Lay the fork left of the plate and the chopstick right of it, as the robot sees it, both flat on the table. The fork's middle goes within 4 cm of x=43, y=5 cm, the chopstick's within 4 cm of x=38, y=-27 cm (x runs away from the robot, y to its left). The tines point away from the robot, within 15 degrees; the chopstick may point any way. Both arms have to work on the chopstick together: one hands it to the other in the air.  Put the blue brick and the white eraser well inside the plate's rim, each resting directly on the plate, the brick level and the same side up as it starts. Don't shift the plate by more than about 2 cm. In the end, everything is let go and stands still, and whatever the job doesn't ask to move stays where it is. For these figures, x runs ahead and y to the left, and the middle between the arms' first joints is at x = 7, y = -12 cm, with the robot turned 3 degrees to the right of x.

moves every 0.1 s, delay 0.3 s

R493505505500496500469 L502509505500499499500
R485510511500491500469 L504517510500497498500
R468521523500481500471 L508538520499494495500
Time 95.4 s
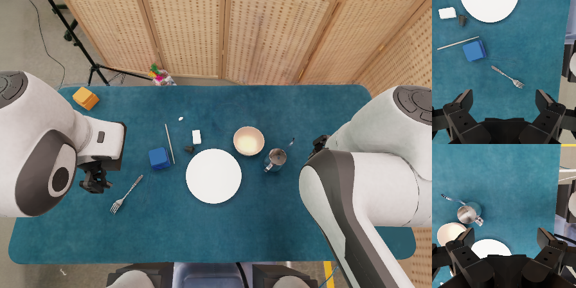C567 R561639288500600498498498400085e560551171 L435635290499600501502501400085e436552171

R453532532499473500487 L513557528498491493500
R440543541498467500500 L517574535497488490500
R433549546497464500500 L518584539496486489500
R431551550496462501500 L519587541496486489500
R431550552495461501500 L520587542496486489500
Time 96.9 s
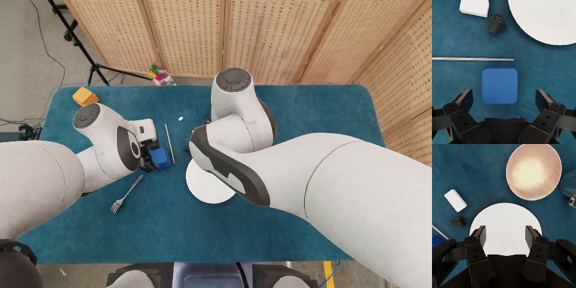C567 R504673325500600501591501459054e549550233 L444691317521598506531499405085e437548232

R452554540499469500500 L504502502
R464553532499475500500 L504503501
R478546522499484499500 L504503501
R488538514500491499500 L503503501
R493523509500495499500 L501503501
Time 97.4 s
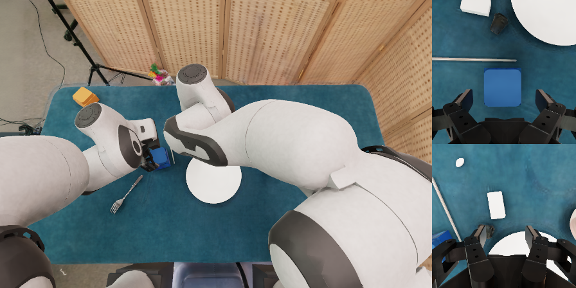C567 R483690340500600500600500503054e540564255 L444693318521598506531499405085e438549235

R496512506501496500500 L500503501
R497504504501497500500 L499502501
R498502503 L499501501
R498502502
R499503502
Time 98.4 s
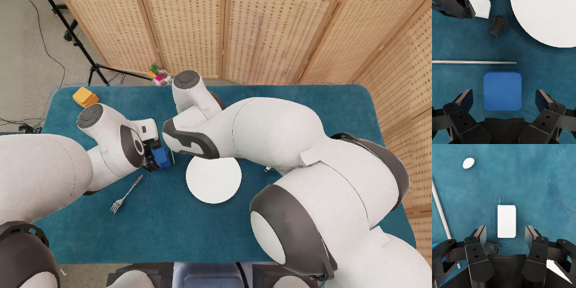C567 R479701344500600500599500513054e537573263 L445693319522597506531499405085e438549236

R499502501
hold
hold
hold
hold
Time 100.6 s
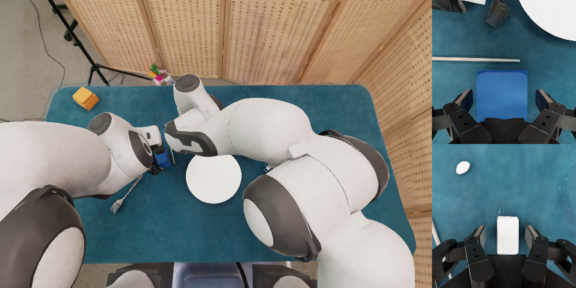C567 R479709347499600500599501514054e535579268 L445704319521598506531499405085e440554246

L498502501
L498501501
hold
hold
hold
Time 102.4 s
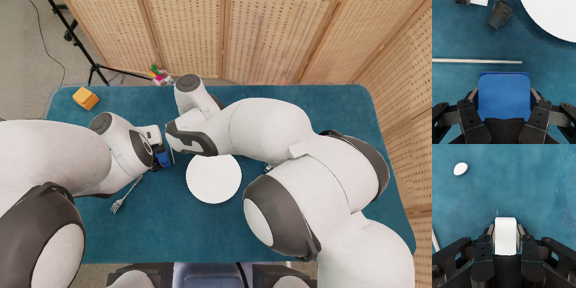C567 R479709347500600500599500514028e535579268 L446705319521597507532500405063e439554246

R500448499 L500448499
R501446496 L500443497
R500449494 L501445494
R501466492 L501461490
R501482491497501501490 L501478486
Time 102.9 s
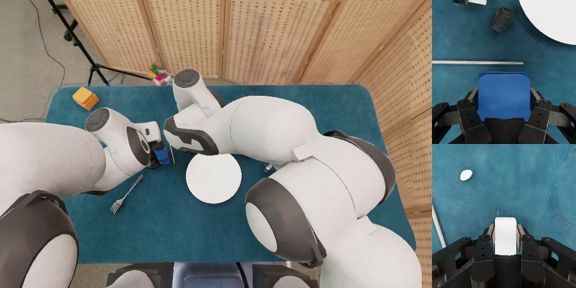C567 R479702349500600502599500514028e536576266 L445699321522597507530500405063e439552243

R501493490496502501490 L500490485497499502490
R501498490496502502490 L500496486497499502490
R501498490496502502490 L500497488497499502490
R500498491497502502490 L499496490498499502490
R500497493497501502490 L500495491
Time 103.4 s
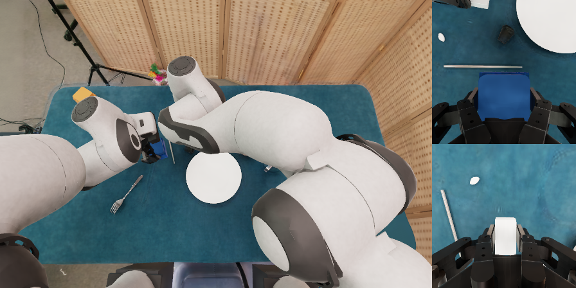C567 R479692349502600503599498515028e537571262 L446688322523597509530501405063e437548233

R501496495 L500494494
R501496497 L500494496
R501496498 L500496498
R501497499 L499498499
hold
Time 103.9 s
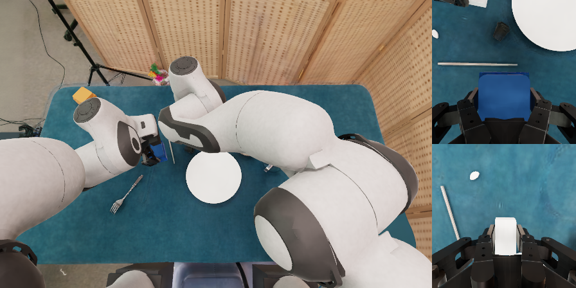C567 R479692347500600500599500513028e538571262 L446688320521597507531500405063e438548232

L500502501
L500502501
L500502502
L500502502
L500502502
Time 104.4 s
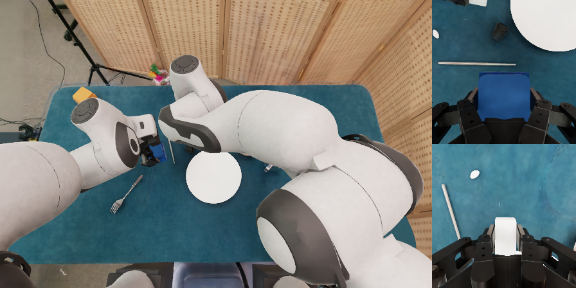C567 R479691347500600499599500513028e538570261 L446687319521597507531500405063e437547230

L500502502
L500502502
L500502502
L500502502
L500502502
L500502502
L500502502
L500502502
L500502502
L500501502
L500500502
L500500502
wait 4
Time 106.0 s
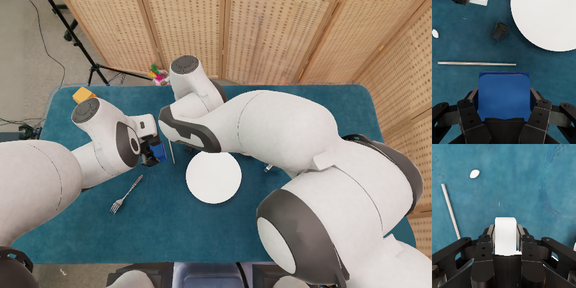C567 R479691347500600499599500514028e538570261 L446687319521597507531500405063e437547231

R505501493
R510501485501501500490
R523501466501502500490
R534499449501503500490
R546496432501504499490
R552492422501505499490
R554492418501505499490
R553493416501506500490
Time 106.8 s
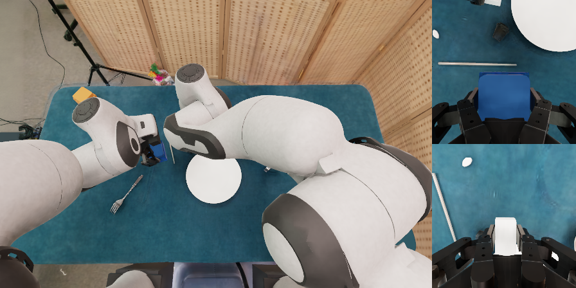C567 R484693340500600499599501513028e540567258 L446687319521597507531500405063e437547231

R547504425501505500490
R540513435502504500490
R528522454502503500490
R517528470501503500490
R508526484
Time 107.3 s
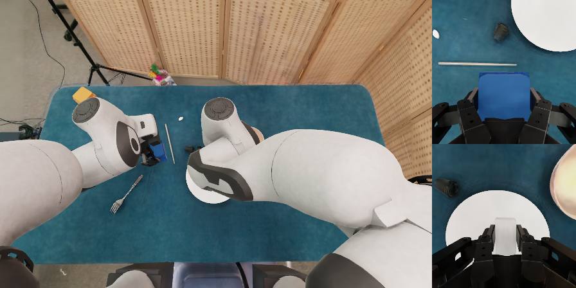C567 R502694315500600498600500507028e547554243 L446687319521597507531500405063e437547231

R503523494
R500520499
R499519501
R499516501
R498513501
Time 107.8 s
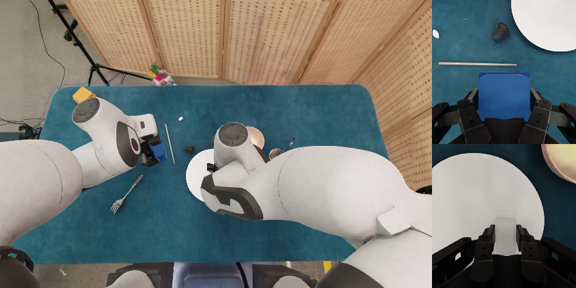C567 R508702305499600498600501505028e548553242 L446687319521597507531500405063e437547231

R497509502
R497507502
R496505502
R496505502
R496505502
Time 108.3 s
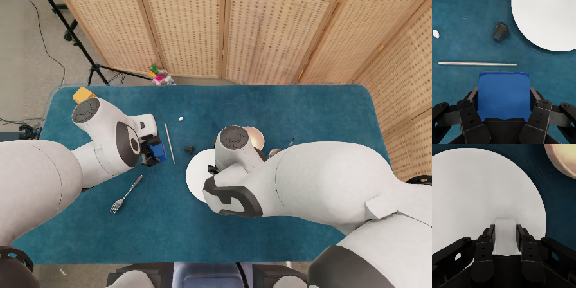C567 R509706305499600498600501505028e547555245 L446687319521597507531500405063e437547231

R496505502
R497504501
R499503501
hold
hold
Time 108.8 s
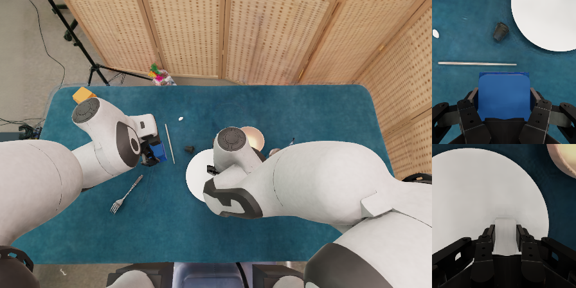C567 R508707305500600499600500505028e547555245 L446687319521597507531500405063e437547231

hold
hold
R501500500500500500524
R501500500500500500524
R501500500500500500524
R500500500500500500516
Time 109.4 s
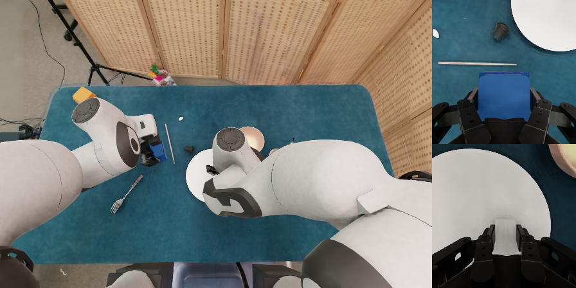C567 R508707306500600500600500504028e547556246 L446687319521597507531500405063e437547231

hold
hold
hold
hold
hold
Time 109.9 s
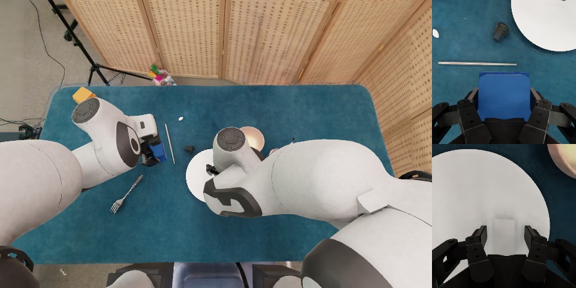C567 R508707306500600500600500504052e547555245 L446687319521597507531500405063e438547231

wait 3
R499490500
R499481500
R503460499500500502500 L511499496500502500490
R508441497500500503500 L522500493500503500490
R525426494500499508500 L546499484500507500490
R541419490500499512500 L566499478500509500490
R557429485500498513500 L583498472500510500490
R566441480501499513500 L592496468500510499490
R561457478501499512500 L589501468500510499490
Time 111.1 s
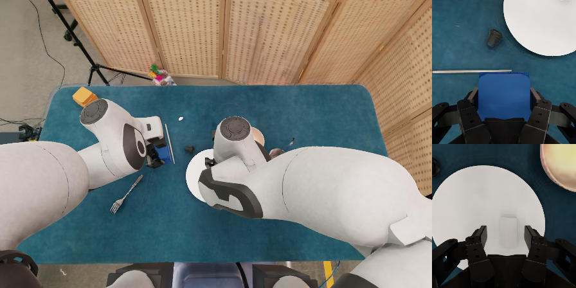C567 R508695308494600499600506503052e550551237 L452688317521598505526500403063e439547231

R552469479500499511500 L582507470500509499490
R538478481500499510500 L560520477500507499490
R526484484500499508500 L542533485500505499490
R513489486500498506500 L522539494
R505492487500498505500 L510540499498501500490
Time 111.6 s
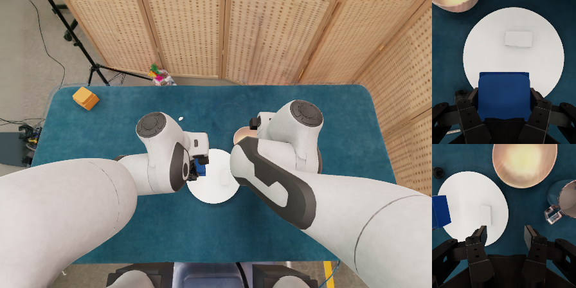C567 R530675307479598499598521503052e556544215 L487689306522597502507501400063e446548231

R500494488501498504500 L505532503
R499495489501498504500 L506524506
R500494489501499504500 L508515508
R500494489501499504500 L508510507
R501494490501499503500 L508506506
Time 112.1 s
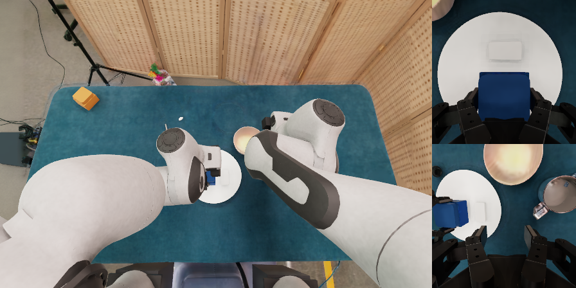C567 R534674306477597498597523503052e558544212 L491701303521598501505500400063e451551238

R502495493 L507504506
R502497496 L506503506
L506503506
L506503505
R499502502 L506503505
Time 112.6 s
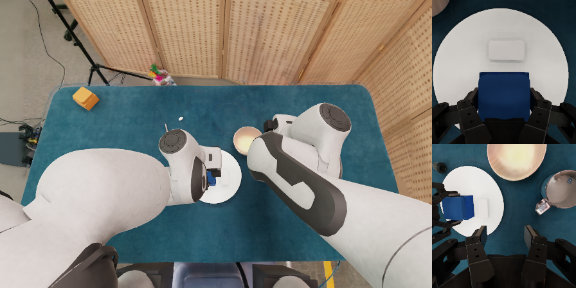C567 R534673304474597499597526504052e558544209 L492703303522598501505500400063e452553241

R499502502 L505503504
R499502502 L504503503
R499502502 L502502501
R499502502
R499502502
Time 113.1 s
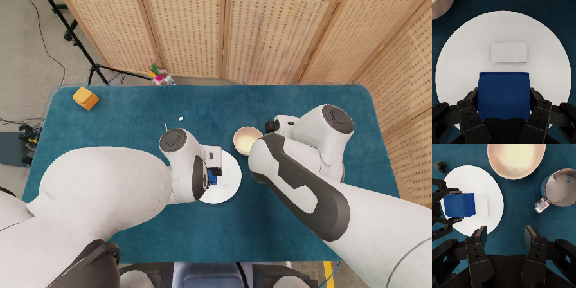C567 R534672303474597499596526504052e558544207 L492704305523597501505500400063e452553242

R499502502
R499502502
R499502502
R499502502
R499501502
R499501503
R499500503
R499500502
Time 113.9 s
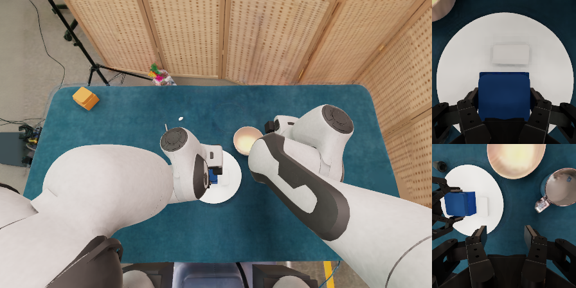C567 R534672303474597499596526504052e558544208 L493704305523597501505499400063e452554243

hold
hold
hold
hold
L499500499500501500522
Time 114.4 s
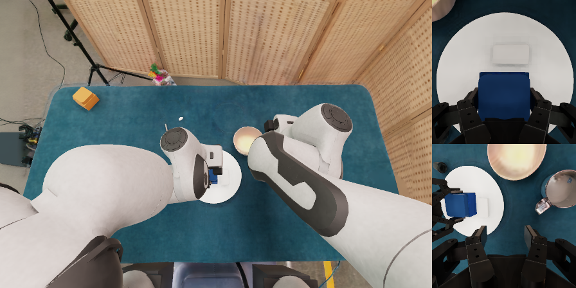C567 R534673304474597499596526504052e558544209 L493704305523597501505499400063e452554243

L499500499500501500522
L499500499500500501522
L500500500500500501516
hold
L502498501
L502498502
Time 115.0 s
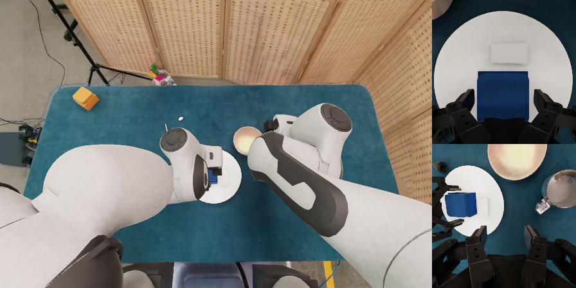C567 R534673304474597499596526504052e558544209 L493704304523597500505499400085e452554243

L501498502
L500498502
L500498502
L500498502
L501498502
L501486502
L501475501
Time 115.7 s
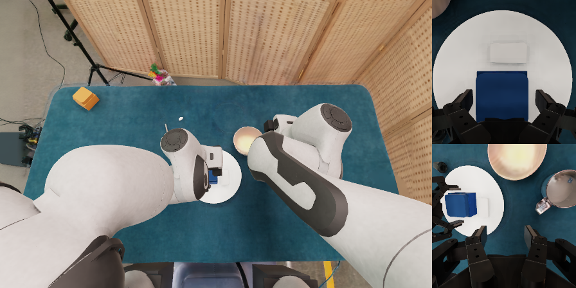C567 R534673304474597499596526504052e558544209 L493704304522597500504499400085e452554243

L497457502500494500500
L494442502500489500500
L482441508500473502500
L470446512499460504500
L458464515498450506500
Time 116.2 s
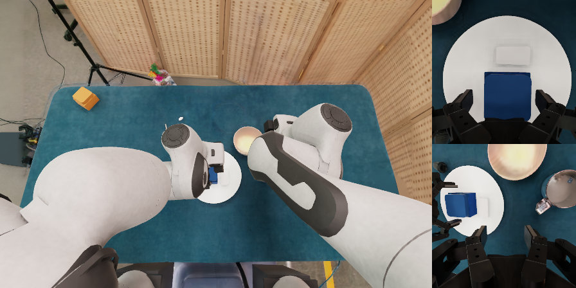C567 R534673304474597499596526504052e558544209 L493699307521598501508499400085e451552239

L451482518497446506500
L448497522495444505500
L446506525494444504500
L447511528493444504500
L449513533492444503500
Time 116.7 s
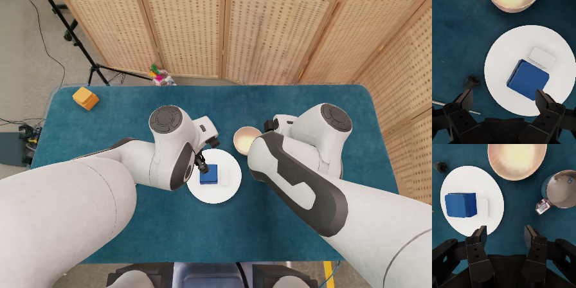C567 R534673304474597499596526504052e558544209 L481683316511599511565501424085e444547228

L453520535492444502500
L456526537491445501500
L464538531491449501500
L472547526492453500500
L485547517494468500500
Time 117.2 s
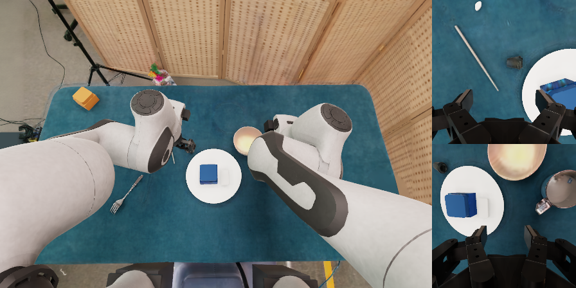C567 R534673304474597499596526504052e558544209 L463684324502600508598500481085e443548233

L495543510496482499500
L502530506498492498500
L504517504499496497500
L505507503499497497500
L505502503500497496500
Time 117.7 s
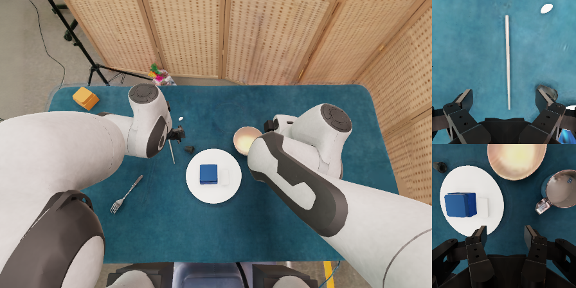C567 R534673304474597499596526504052e558544209 L453697330497600501596503526085e445554246

L505502503500498496500
L505503501500498496500
L504503501
L502503501
L500503501
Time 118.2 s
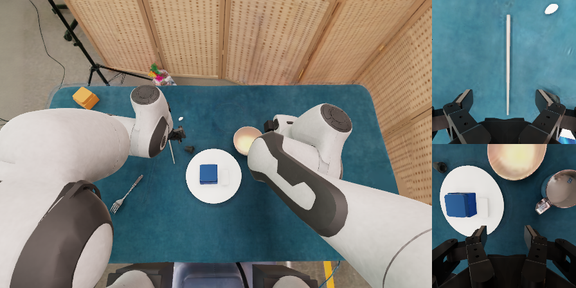C567 R534673304474597499596526504052e558544209 L453700331498600500596502529085e445556249

L499503501
L499503501
hold
hold
hold
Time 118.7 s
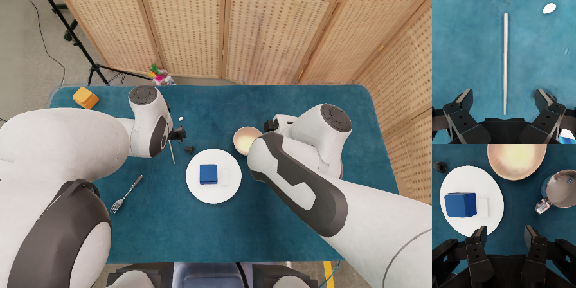C567 R534673304474597499596526504052e558544209 L454700331500600500595500530085e445556249

hold
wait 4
L500502499499500501460
L501505500499500501460
L501507500499500501460
L502509500500500501467
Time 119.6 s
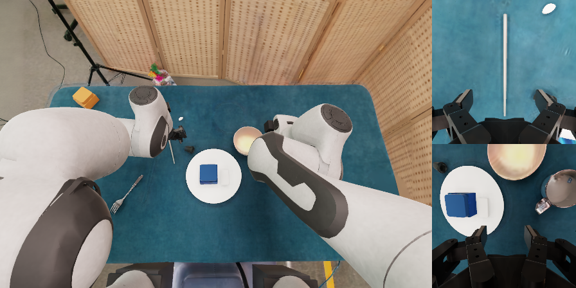C567 R534673303474597499596526504052e558544208 L454701331500600500596499529084e445557250

L502510500500500500481
L503509501500500500493
L503509501
L503509502
L502509502
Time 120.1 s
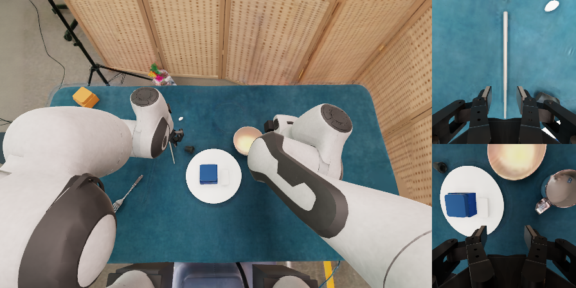C567 R534673303474597499596526504052e558544208 L454703331500600500596500529036e446558252

L502509502
L503510502
L503509502
L502507501
L501505501
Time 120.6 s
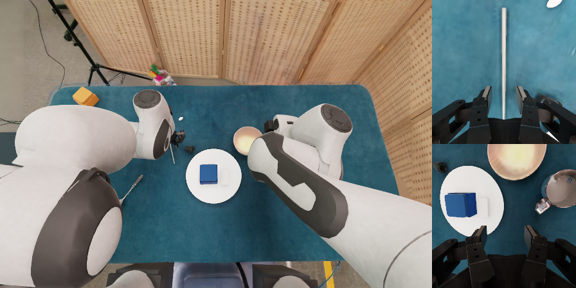C567 R534673303474597499596526504052e558544208 L455707331500600499596500530035e446559254

L501504501
L501503501
L501504501
L501504501
L501504501
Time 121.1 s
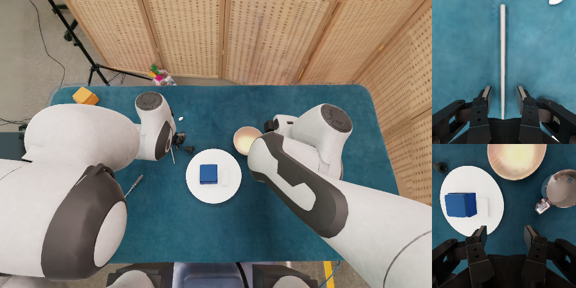C567 R534673303474597499596526504052e558544208 L455709331500600499596500530035e447561256

L501504501
L501504501
L501504502
L500500500
hold
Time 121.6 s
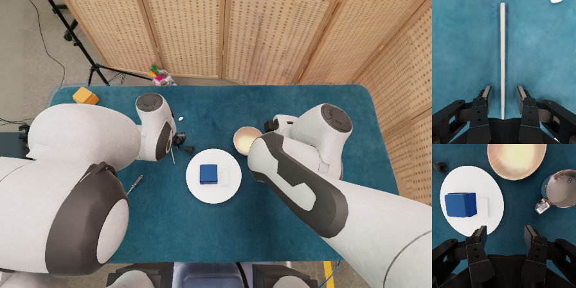C567 R534673303474597499596526504052e558544208 L455710331500600499596500530035e447561256

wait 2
L500499500500500500465
L500498500500500500465
L500498500500500500467
L502497498500501500482
L503496497500501500495
L502496497
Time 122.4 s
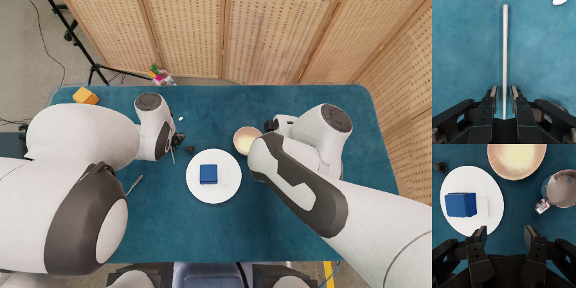C567 R534673303474597499596526504052e558544208 L454709331500600499595500530012e447561256

L501490498
L501484498
L501468498
L501453497
L500442495
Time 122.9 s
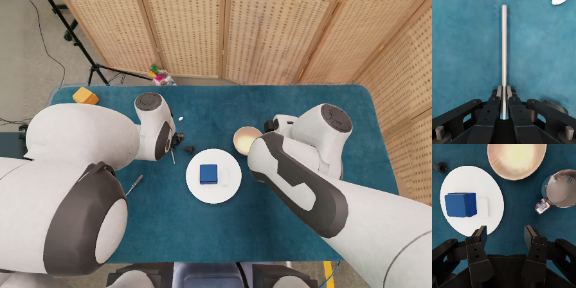C567 R534673303474597499596526504052e558544208 L455709331500600499595500530005e446561255

L498436493
L497444491
L496455490
L495472488500501503496
L494486488500501504496
